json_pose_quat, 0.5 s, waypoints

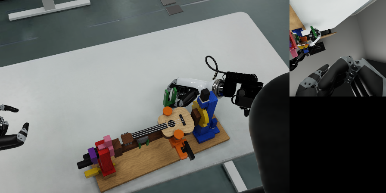R 489 -39 57, -16 93 -32, 99 14 -10, 14, tips -46 126 177, -52 166 196, -52 124 145, -72 130 134, -91 136 124. L 438 358 223, 50 -86 -14, 84 44 31, 34, tips 52 108 185, 55 179 196, 55 125 144, 76 130 135, 96 133 126. Camera -14 172 858, 56 -15 -82, -26 -97 0
{"right": {"position": [0.489, -0.039, 0.057], "rotation": [0.467, -0.554, -0.593, -0.352], "gripper": 0.014, "thumb": [-0.046, 0.126, 0.177], "index": [-0.052, 0.166, 0.196], "middle": [-0.052, 0.124, 0.145], "ring": [-0.072, 0.130, 0.134], "little": [-0.091, 0.136, 0.124]}, "left": {"position": [0.438, 0.358, 0.223], "rotation": [0.614, 0.473, 0.587, -0.235], "gripper": 0.034, "thumb": [0.052, 0.108, 0.185], "index": [0.055, 0.179, 0.196], "middle": [0.055, 0.125, 0.144], "ring": [0.076, 0.130, 0.135], "little": [0.096, 0.133, 0.126]}}

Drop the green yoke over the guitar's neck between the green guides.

{"right": {"position": [0.492, -0.038, 0.086], "rotation": [0.511, -0.558, -0.552, -0.351], "gripper": 0.000}, "left": {"position": [0.433, 0.363, 0.213], "rotation": [0.608, 0.468, 0.597, -0.236], "gripper": 0.031}}
